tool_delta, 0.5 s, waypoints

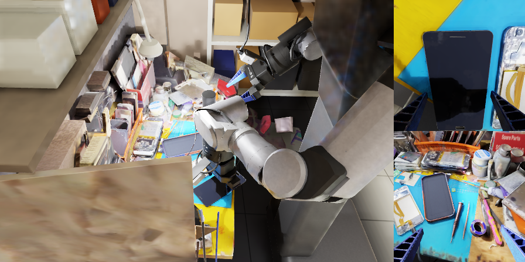R 115 577 790, -80 59 -8, -9 2 100, 103. L 64 722 522, 0 100 0, -59 0 81, 84. Camera 742, 0 69 72, 100 0 0

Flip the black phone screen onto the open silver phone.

L489499509500500500478
